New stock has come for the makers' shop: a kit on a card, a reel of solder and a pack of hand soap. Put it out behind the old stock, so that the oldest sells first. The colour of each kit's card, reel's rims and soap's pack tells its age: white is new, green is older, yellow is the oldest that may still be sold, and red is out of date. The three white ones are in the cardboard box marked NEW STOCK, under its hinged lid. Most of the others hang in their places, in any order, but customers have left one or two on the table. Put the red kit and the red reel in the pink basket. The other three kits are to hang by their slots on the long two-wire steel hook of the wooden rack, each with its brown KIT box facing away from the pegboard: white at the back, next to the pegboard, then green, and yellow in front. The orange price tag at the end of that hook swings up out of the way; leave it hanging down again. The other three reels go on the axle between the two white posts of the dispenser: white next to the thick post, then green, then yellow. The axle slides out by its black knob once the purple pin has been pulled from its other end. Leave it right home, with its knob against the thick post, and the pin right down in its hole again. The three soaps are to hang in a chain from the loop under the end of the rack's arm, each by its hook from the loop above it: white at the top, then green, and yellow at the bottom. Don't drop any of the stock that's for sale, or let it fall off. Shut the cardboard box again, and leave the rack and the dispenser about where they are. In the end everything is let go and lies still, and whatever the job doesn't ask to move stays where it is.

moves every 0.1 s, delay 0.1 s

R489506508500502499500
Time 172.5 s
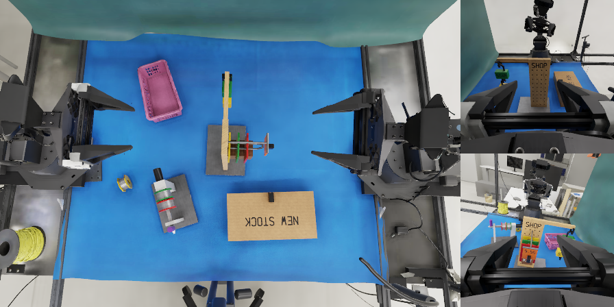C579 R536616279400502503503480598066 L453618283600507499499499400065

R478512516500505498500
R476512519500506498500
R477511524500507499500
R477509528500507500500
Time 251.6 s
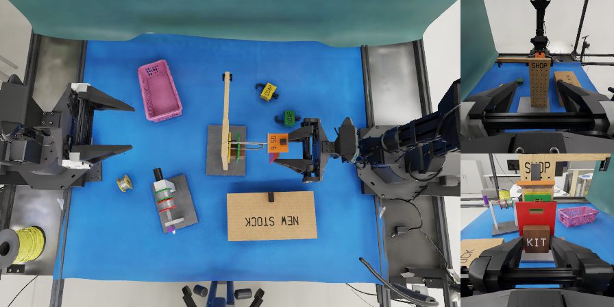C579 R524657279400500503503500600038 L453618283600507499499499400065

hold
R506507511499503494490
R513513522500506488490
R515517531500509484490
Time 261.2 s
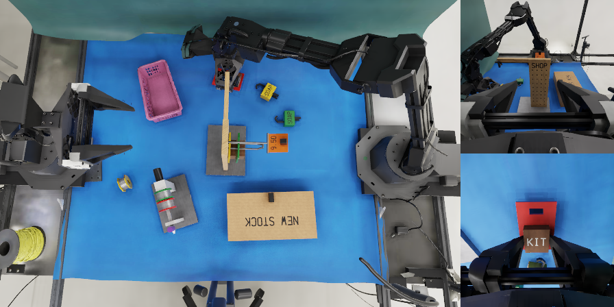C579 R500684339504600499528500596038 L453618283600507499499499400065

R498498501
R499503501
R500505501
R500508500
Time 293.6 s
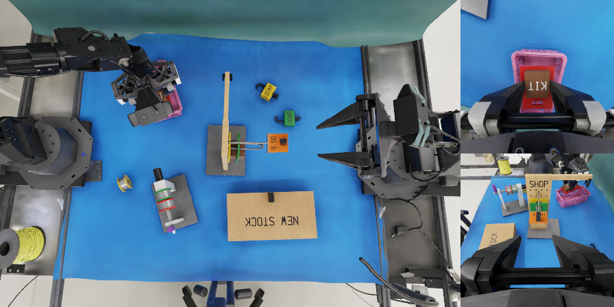C579 R542629278409541502502500600051 L451668317504600500406503466037

R496509500500500496500 L500504500
R496509501500500497500 L500504500
R496509501500500497500 L500504500
R496508501500501497500 L500504499
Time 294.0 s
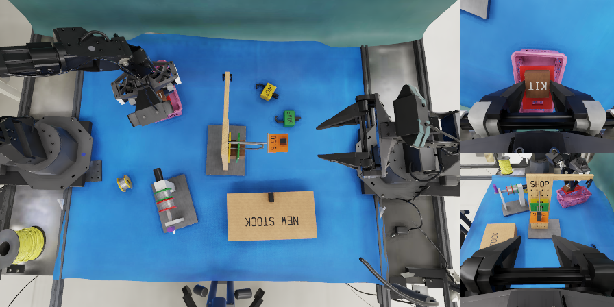C579 R542628278409541501501500600051 L451668317504600500406503466037

R496509502500501496500 L500504499
R496509502500501496500 L500504500
R496509501500500496500 L500504500
R496509501500500496500 L500504499
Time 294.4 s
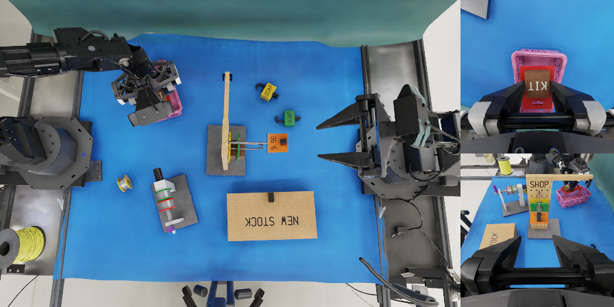C579 R542629278409541502502500600051 L451668317504600500406503465037

R496509501500500496500 L500504500
R496509502500501497500 L500504500
R496509502500501497500 L500504500
R496509502500501496500 L500504500
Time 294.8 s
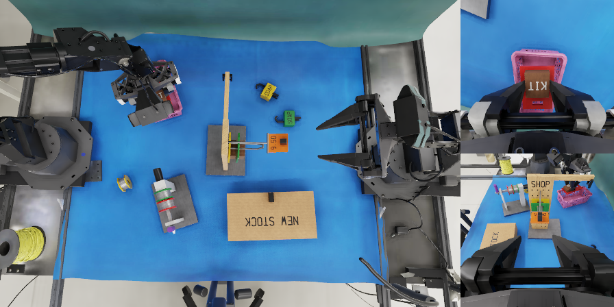C579 R542628278409541501501499600051 L451668317504600500406503465037

R496509501499501496500 L501504500
R496510502499501496500 L501503499
R496509501500501496500
R496509502500501496500
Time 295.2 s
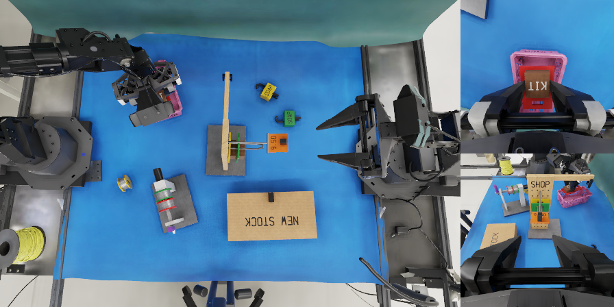C579 R542629278409541502502500600051 L451669317503600499406502465037

R496510501500500496500
R496509501500500496500
R496509501499501496500
R496509502499501496500
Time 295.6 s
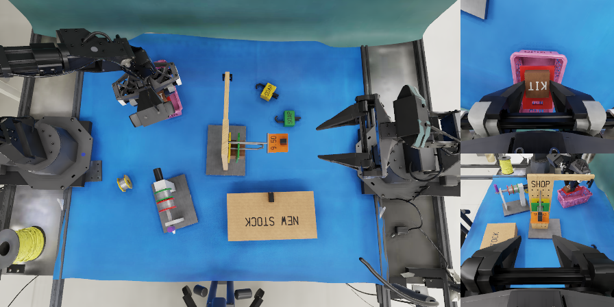C579 R542629278409541501501500600051 L451669317503600499406502465037

R496509502500501497500
R496509502500501497500 L501503500
R495508502500501497500 L501505500500501501490
R496510502500501496500 L500508501
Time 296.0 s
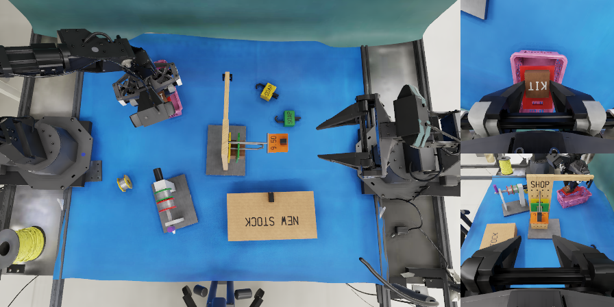C579 R542628278409541501501499600051 L451670317502600499406502465037

R496509502500501496500 L499508501
R496509501500501496500 L499507501
R496509501499501496500 L498508500499500501490
R496510500499500496500 L498509500
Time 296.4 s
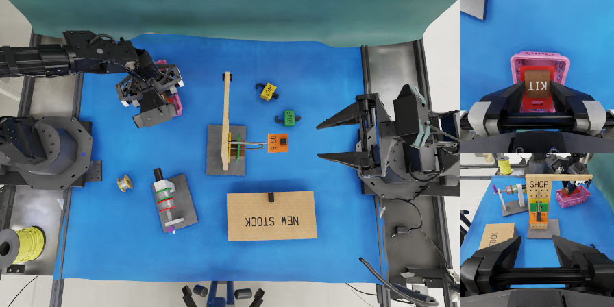C579 R542629278409541502502499600051 L452672317502600499406501465037

R496509500500500496500 L497510500
R496509501500500497500 L497510500499500502490
R496510501500501496500 L497508500
R496509502500501496500 L497509500
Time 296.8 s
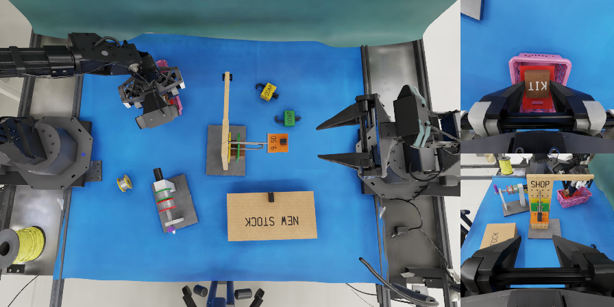C579 R542629278409541502502500600051 L452675317500600498406500465037

R496509502500501496500 L498509501
R496509501500500496500 L497510500
R495508501500500497500 L497510500499500502490
R496509501500501497500 L497508500
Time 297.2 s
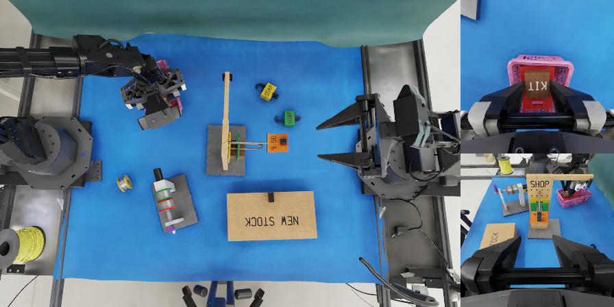C579 R542629278409541501501500600051 L452678317500600498406499465037

R496509502500501496500 L497505500
R496509501500500496500 L498502501
R496509500500500496500 L498501500
R496510501499501496500 L498501501
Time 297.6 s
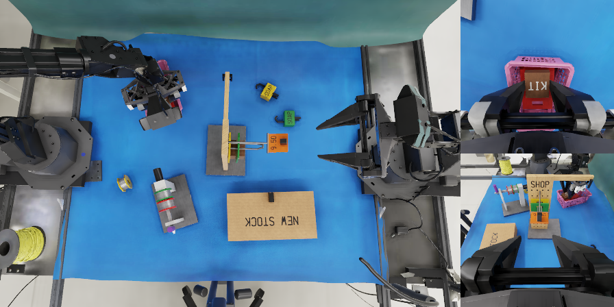C579 R542629278409541501501499600051 L452679317499600497406498465037

R496509502500501496500 L498501501
R496509502500501496500 L498501500
R496509502500501497500 L498501500
R496509501499501497500 L498500501
